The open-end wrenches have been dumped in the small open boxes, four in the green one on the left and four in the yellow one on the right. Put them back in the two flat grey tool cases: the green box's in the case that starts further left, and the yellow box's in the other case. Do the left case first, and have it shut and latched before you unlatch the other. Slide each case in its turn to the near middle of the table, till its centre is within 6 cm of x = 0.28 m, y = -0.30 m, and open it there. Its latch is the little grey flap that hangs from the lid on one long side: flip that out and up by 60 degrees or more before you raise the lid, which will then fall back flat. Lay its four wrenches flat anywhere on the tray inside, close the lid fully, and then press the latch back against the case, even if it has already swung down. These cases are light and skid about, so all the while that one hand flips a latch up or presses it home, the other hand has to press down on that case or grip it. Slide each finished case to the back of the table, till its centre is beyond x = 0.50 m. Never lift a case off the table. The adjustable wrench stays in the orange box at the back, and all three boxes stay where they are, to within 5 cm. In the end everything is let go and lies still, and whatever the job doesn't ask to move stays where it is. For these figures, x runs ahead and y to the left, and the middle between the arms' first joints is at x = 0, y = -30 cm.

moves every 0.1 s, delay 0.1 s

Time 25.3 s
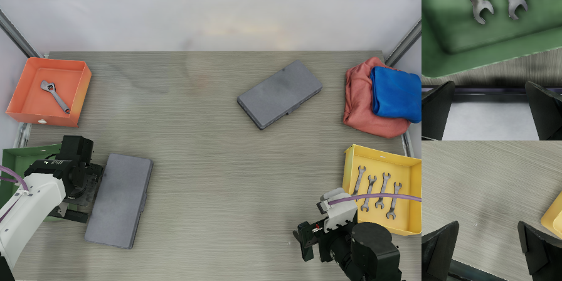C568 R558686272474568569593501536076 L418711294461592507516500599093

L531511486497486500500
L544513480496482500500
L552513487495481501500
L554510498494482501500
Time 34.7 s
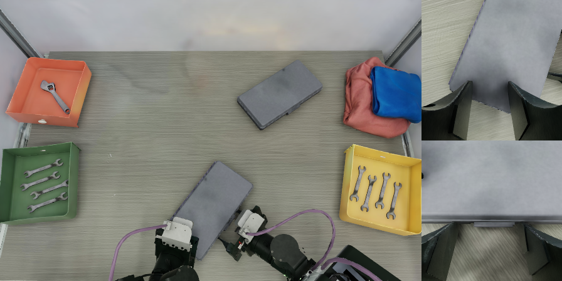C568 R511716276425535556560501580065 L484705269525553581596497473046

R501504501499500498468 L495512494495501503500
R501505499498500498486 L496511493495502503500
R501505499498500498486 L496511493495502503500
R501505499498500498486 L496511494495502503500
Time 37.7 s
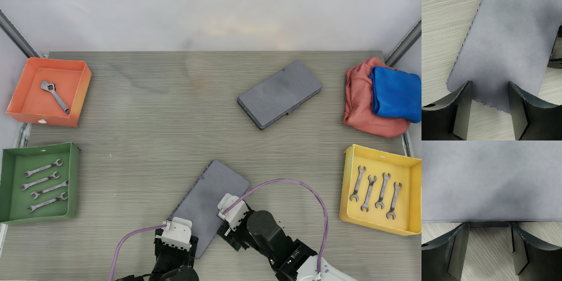C568 R511716277442569543560500580048 L484705270524552582596497474046

R520511483477501468490 L497511493495502502500
R518508485479501472490 L497511493495502502500
R516506487481501475490 L497511493495502502500
R512505490486501481490 L497511493495502502500
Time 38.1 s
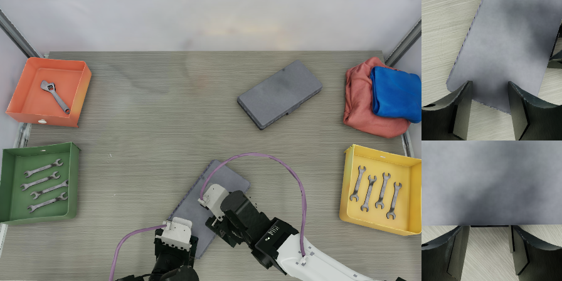C568 R512716277461588529560500580048 L484705270524552582596497474046

R508504493490501486490 L497511493495502502500
R508504493494501492490 L497511493495502502500
R507505494496501495490 L497511493495502502500
R506505494497501497524 L497511493495502502500
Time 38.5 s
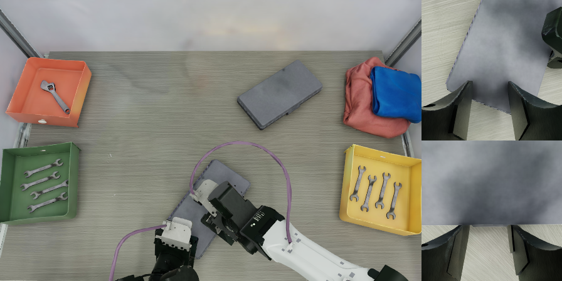C568 R512715276469592523560500580048 L484705270524552582596497474046

R506505494497501497525 L497511493495502502500
R506505494497501497522 L497511493495502502500
R504502496 L497511493495502502500
R502499498 L497511493495502502500
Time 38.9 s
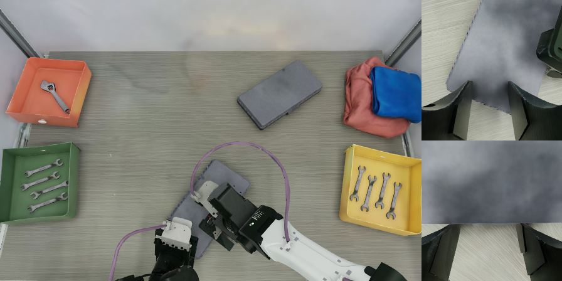C568 R514717275472594520561501579071 L484705270524552582596497474046

L497511493495502502500
L497511493495502502500
R497494502504500505500 L497511493495502502500
R495490504508500511500 L497511493495502502500
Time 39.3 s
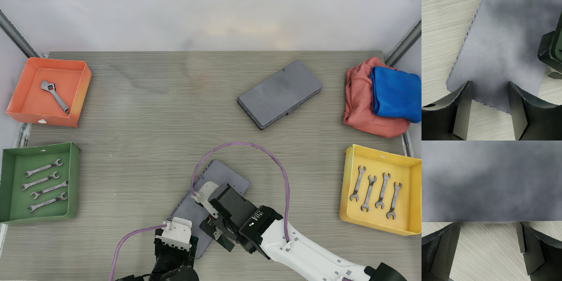C568 R514717274472594520561501579071 L484705270524552582596497474046

R496482504515499520500 L498511493495502502500
R497474503521499528500 L498511493495502502500
R495467505525499535500 L498511493495502502500
R491462509528499540500 L497511493495502502500
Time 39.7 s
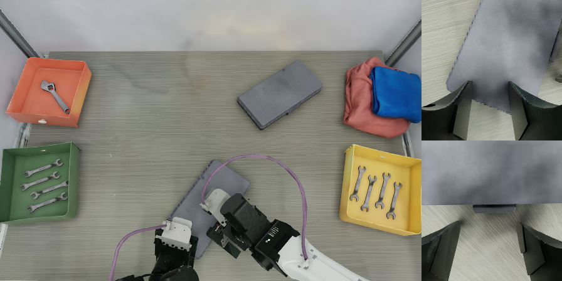C568 R517714271458585531560500580071 L484705270524552582596497474046

R491465511528499539500 L497511493495502502500
R494468509526499537500 L497511493495502502500
R494475507521499529500 L497511493495502502500
R496480506516499523500 L497511493495502502500
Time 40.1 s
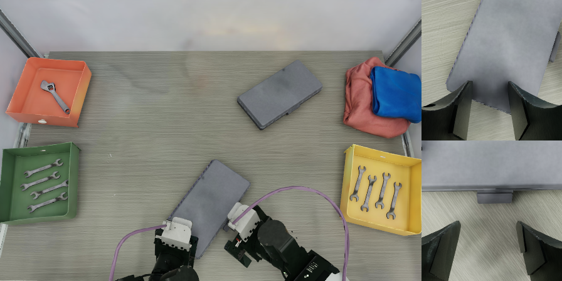C568 R519711270438562547561501579071 L484705270524552582596497474046

R493480508512499516500 L497511493495502502500
R493482508509499512500 L497511493495502502500
R493483508507499509500 L497511493495502502500
R496486506505500507500 L497511493495502502500
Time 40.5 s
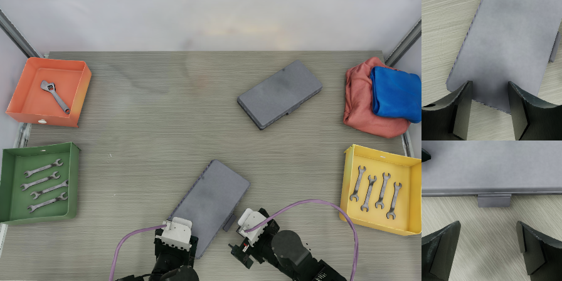C568 R518709271432553551560501580071 L484705270524552582596497474046

R498490504504500506500 L497511493495502502500
R499491503504500505500 L498511493495502502500
R499492503503500504500 L497511493495502502500
R499495502502499503500 L498511493495502502500
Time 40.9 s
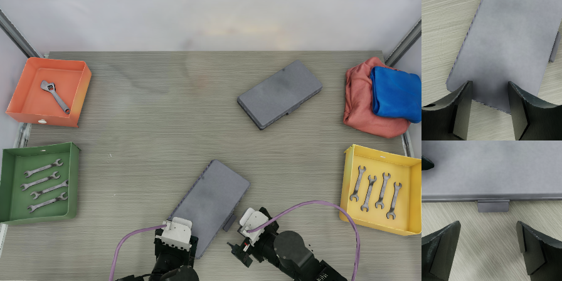C568 R517708271431550552561501580071 L484705270524552582596497474046

R499496502 L497511493495502502500
L498511493495502502500
L497511493495502502500
R500503498 L497511493495502502500
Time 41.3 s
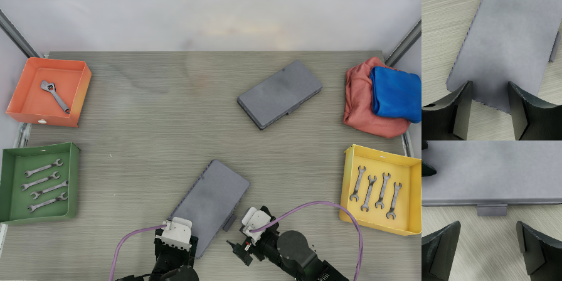C568 R517706272429547552560501580071 L484705270524552582596497474046

R501503499 L497511493495502502500
R501502499 L497511493495502502500
L497511493495502502500
L497511493495502502500
L497511493495502502500
R498502502501500500500 L497511493495502502500
R495503505503500501500 L498511493495502502500
R492511509503499502500 L498511493495502502500
R490519512503499501500 L498511493495502502500
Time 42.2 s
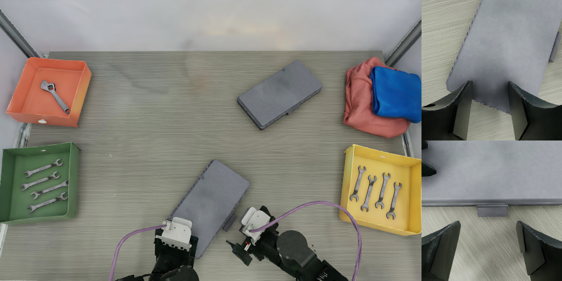C568 R516708273429547552560502580071 L484705270524552582596497474046

R490521512502499501500 L497511493495502502500
R489517511503499501500 L497511493495502502500
R488507511504499503500 L497511493495502502500
R487504511503499502500 L498511493495502502500
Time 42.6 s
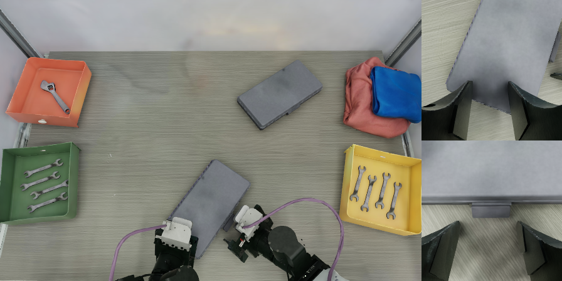C568 R515716275429548552559501580071 L484705270524552582596497474046

R489504508 L497511493495502502500
R491505507 L497511493495502502500
R494505504 L497511493495502502500
R496505503 L498511493495502502500
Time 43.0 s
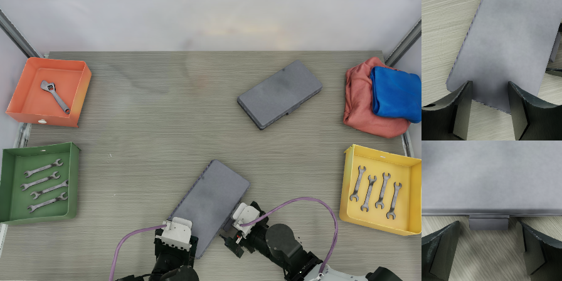C568 R512716277428546552559501581071 L484705270524552582596497474046

R497505501498501498500 L498511493495502502500
R497505501498501498500 L497511493495502502500
R498505501498501498461 L497511493495502502500
R498505501498501498461 L497511493495502502500
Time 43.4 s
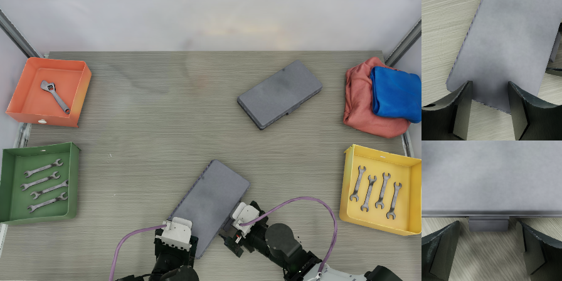C568 R512716277428546552559501581061 L484705270524552582596497474046

R498505501498501498472 L497511493495502502500
R499505501498501498486 L497511493495502503500
R500505501498501498486 L497511493495502503500
R500504501498501498486 L497511493495502503500
R503509498495501494490 L497511493495502502500
R506514495492501490490 L497511493495502502500
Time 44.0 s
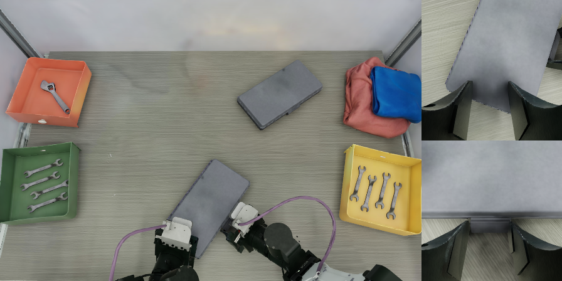C568 R512716277428546552559501581048 L484705270524552582596497474046

R509515493488501484490 L497511493495502502500
R512517490484501480490 L498511493494502502500
R515516488481501475490 L498511493494502502500
R516515487479502472490 L498511493494503502500
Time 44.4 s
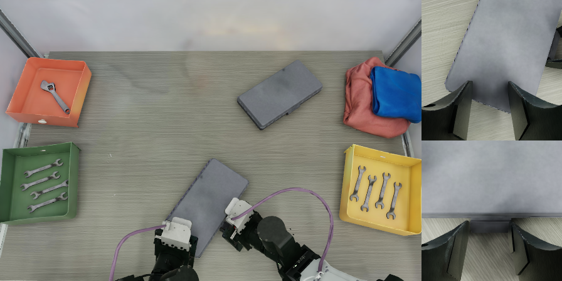C568 R511716278433557547558501581048 L484705270524552582597497474046

R517514486478502470490 L499511492494503502500
R518512486478502469490 L499511492494503502500
R517510486479502470490 L499511492494503502500
R517508487480502471490 L499511492494503502500
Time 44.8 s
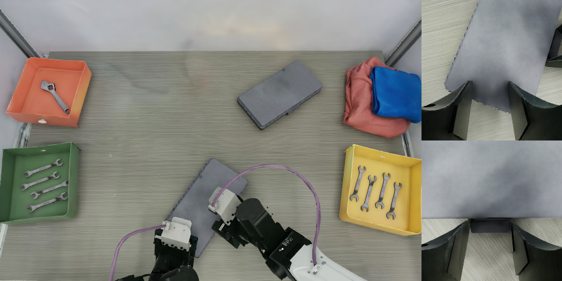C568 R511716277450579535558501581048 L484705270524552582597497474046

R515506489482502475490 L499511492494503502500
R513505490484502478490 L499511492494503502500
R510504492488502484490 L499511492494503502500
R508503495492502488490 L499511492494503502500
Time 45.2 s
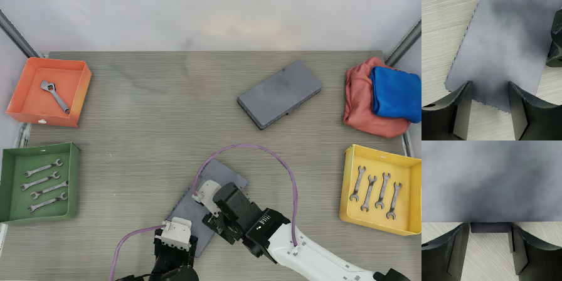C568 R512715277467591523558500581048 L484705270524552582597497474046

R507504495494502493490 L499511492494503502500
R507504495496502495490 L499511492494503502500
R507504495497502496490 L499511492494503502500
R507504495497502497490 L499511492494503502500
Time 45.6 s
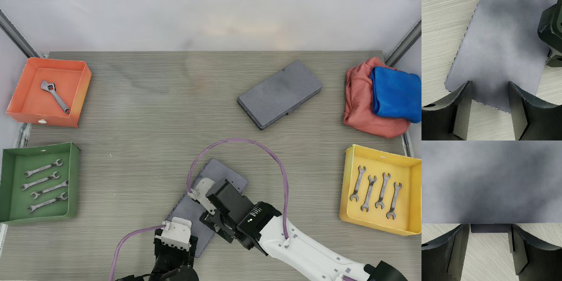C568 R512715277470593521558500581048 L484705270524552582597497474046

R507504495497502497490 L499511492494503502500
R507504495497502497490 L499511492494503502500
R507503495497502497490 L499511492494503502500
R506503495497502497490 L499511492494503502500
R506503495498502497490 L499511492494503502500
R506503496498502498490 L499511492494503502500
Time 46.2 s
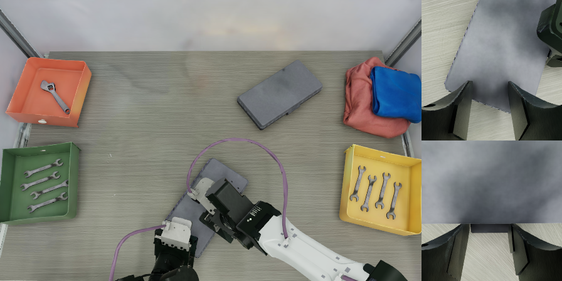C568 R512715277471593521558500581048 L484705270524552582597497474046

R505503496 L499511492494503502500
R505503496 L499511492494503502500
R505503497 L499511492494503502500
R505503497 L499511492494503502500
R505503497 L499511492494503502500
R505503497 L499511492494503502500
R504503497 L499511492494503502500
R504503497 L499511492494503502500
R504503496 L499511492494503502500
R504503496 L499511492494503502500
R504503497 L499511492494503502500
R504503497499501499508 L496508491494503504500
R504503497 L493506490493503505500
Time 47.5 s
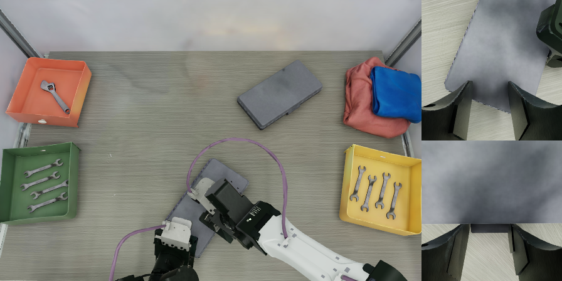C568 R512715277471594521559500581048 L484705270524552582597497474046

R504503497 L487494486493502506500
R503502498 L480483483493501507500
R503502499 L473467473495500506500
R502501499500497499500 L470451468499498504500
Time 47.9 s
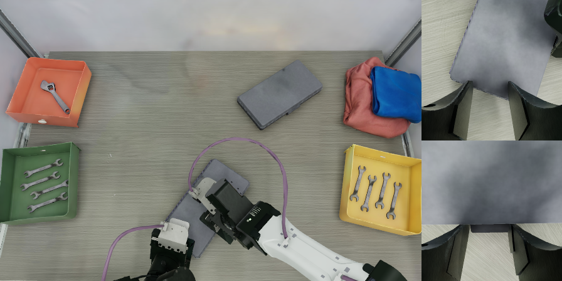C568 R512716276472594520561502579048 L478705264522561576596501471045

R504496498500497498500 L483443475504499498500
R504490497499497498500 L494441487507497493500
R502475498499497498500 L496456501508495494500
R496460502500497499500 L498468508508494496500
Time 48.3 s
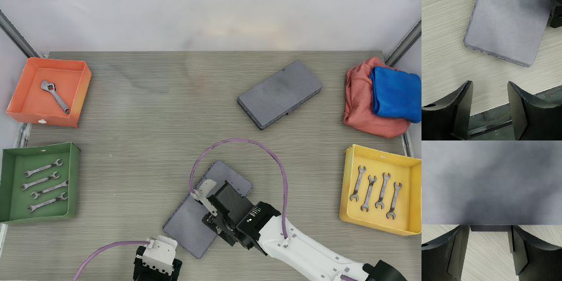C568 R516716274477596516562502579048 L474696254526564572594499467045

R483441512502496502500 L502472512509494495500
R468425523505497506500 L506470514510495493500
R453419533508497510500 L509468514511495492500
R446423537509497511500 L510468514511496492500
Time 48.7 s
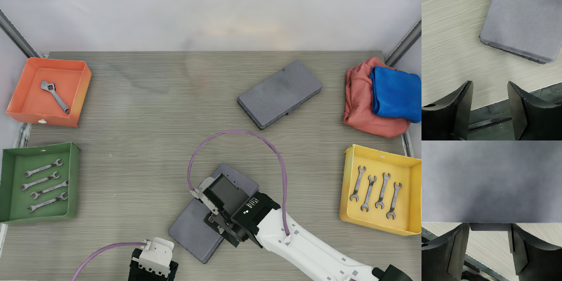C568 R515702275483598512562501578048 L472696254523565572595501468045

R442437538507496509500 L509470514510496493500
R441449537506496508500 L505477511508496494500
R438460539505496508500 L502487508506497497500
R436465540506497508500 L500495505504498499500
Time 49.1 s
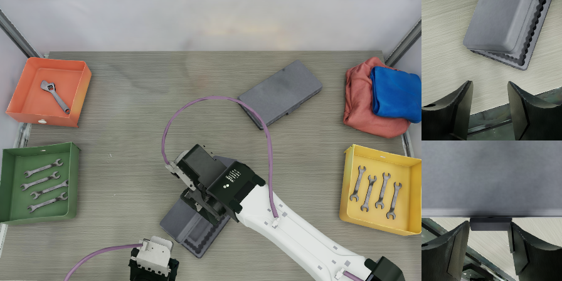C568 R501688286482597514562501578048 L474689256525559577596498471045

R437473539506497509500 L501498503
R440481536507496509500
R450488528506496509500 L502501500
R458492522506496509500 L501502499
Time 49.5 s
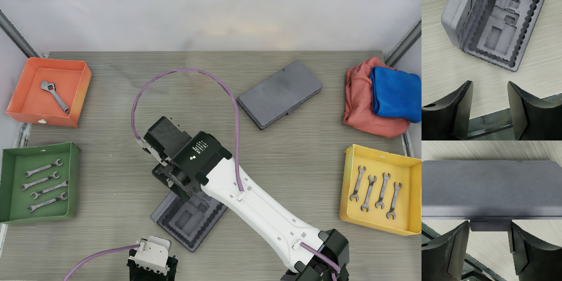C568 R487684297478596517562500578048 L475688257524556579596497472045

R471495513505496507500 L501502499
R477495508504496507500 L500503499
R480495506504496507514 L500503499
R480495506504496507514 L500502499
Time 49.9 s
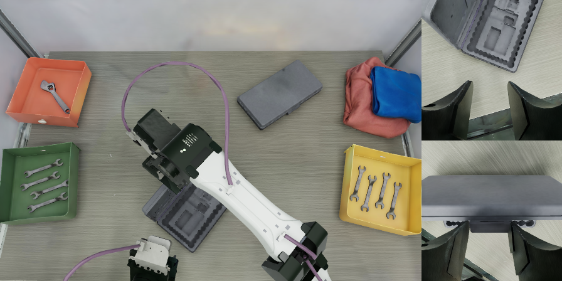C568 R484684299479596517562500578050 L475688257524556579596497472045

R480494506505496507511 L500502499
R479487507506496509500 L499502499
R479482508507496510500 L499502499
R482483510507497510500 L500502499
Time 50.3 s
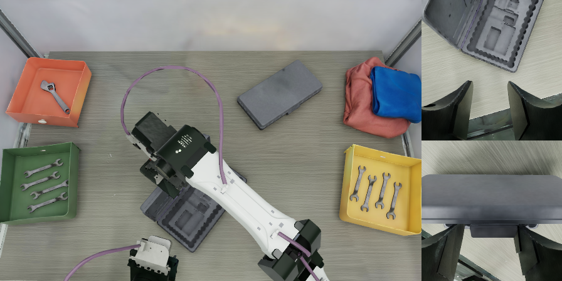C568 R483686299479596516561500579061 L475688257524556579596497472045

R487487509506498508500 L500502499
R493492506503498505500 L499502499
R498494502501499503500 L499502499
R501495499 L499502499
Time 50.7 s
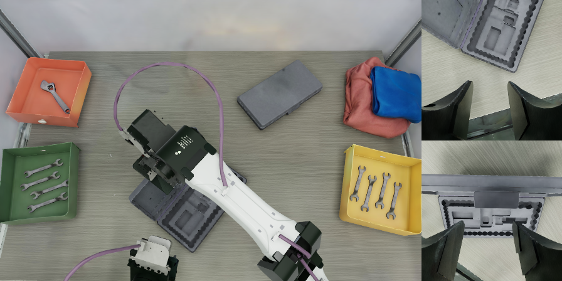C568 R479685301473594520560500580061 L475688257524556579596497472045

R502495499 L499502499
R503495499
R504496499
R504496499
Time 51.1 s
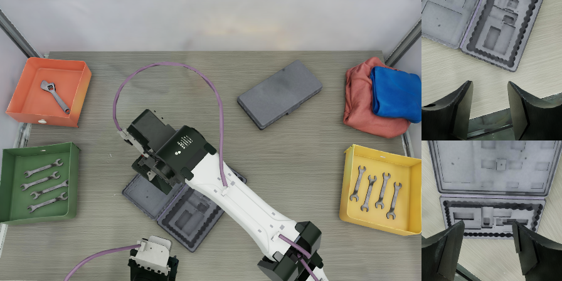C568 R478684301472594520560501580061 L475688257524557579596497472045

R503496499
R501497499
hold
hold
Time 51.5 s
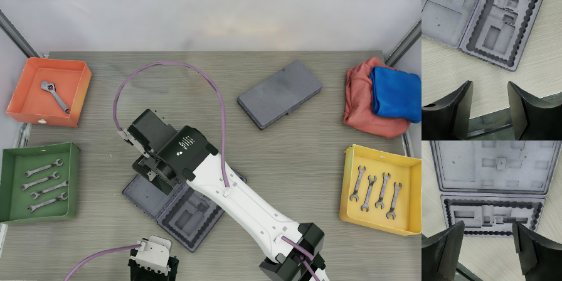C568 R479683301472594520560501580061 L475689257524557578596497472045

hold
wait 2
R506499502504503503500 L494501502498506503500
R511498503507505506500 L487503505497513506500
R536498495511510509500 L469503516496521508500
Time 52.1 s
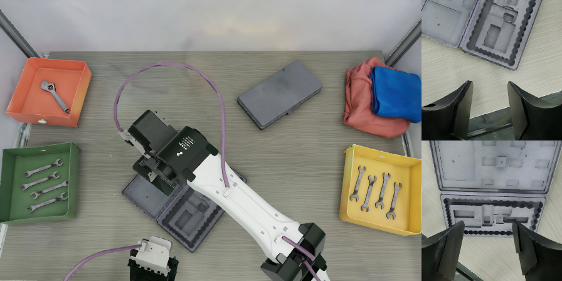C568 R482686298474595518560501580061 L473689257527559577595499468045

R552489495516515514500 L455502527496526508500
R569489493519520516500 L444500536497530508495
R574489496521522517500 L442498538498534509495
R575496495520523516500 L442500539498537511494
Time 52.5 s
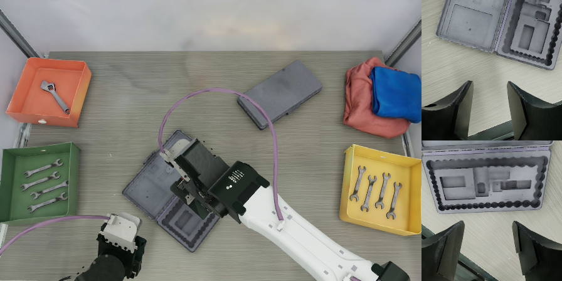C568 R506684287470590531570499572061 L451689271528563572593503462041

R577505491518522514500 L444501539497539510500
R579510488515521512500 L447496541497541508500
R580511485514520511500 L446490545499540506500
R578509485514519510500 L444488546500538505500
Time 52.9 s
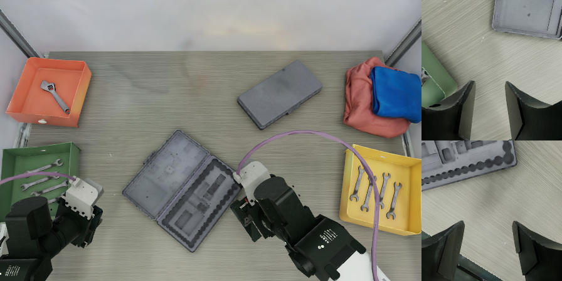C568 R534685278468581550583498555061 L425694284531576557583507445039

R575509483513517510500 L441489544500535505500
R559509488510514507500 L438489543500533505494
R544510493506510505500 L436492541498530504494
R520511497501503501500 L436495540497528504494
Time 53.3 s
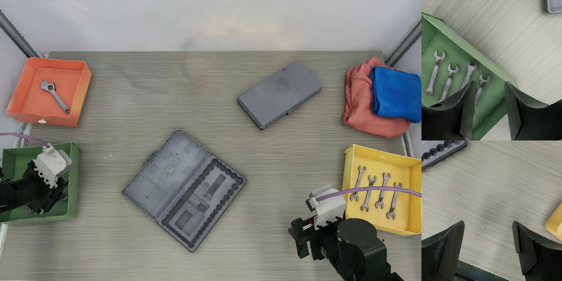C568 R557682272474565571594499534061 L402693301538581544565510425034

R506517498495499499500 L435497539496526503500
R499517498494497499500 L448506530497521502500
R498515499495497499500 L459516521498515501500
R499514500495498499500 L479530504497509499500
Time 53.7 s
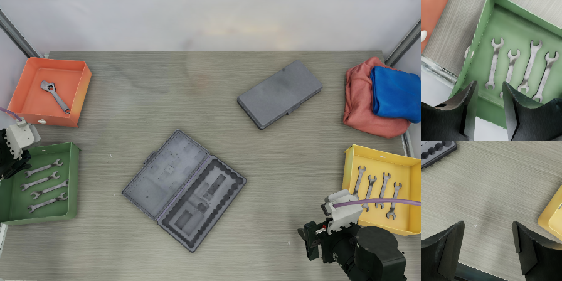C568 R558683272474565571594500535061 L381696317540584536548515413032

R499514500495499499500 L490536497497505498500
R499513500496499499500 L496531494498502497500
R500508501 L498527492498500496500
R500501502 L499518493498499496500
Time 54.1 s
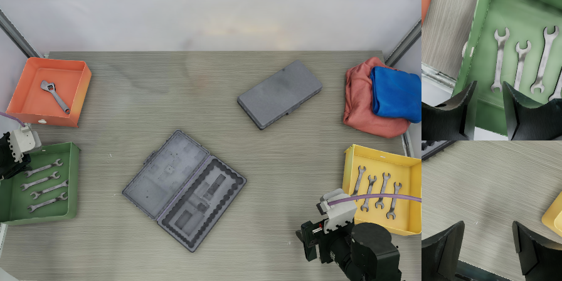C568 R558688271474570567593501536061 L379705316542585531543512411032

R499496504 L498511496499499497500
R500495504 L499506497499499497500
R500496504 L500505496499499497500
R500497503 L501505495498499496500
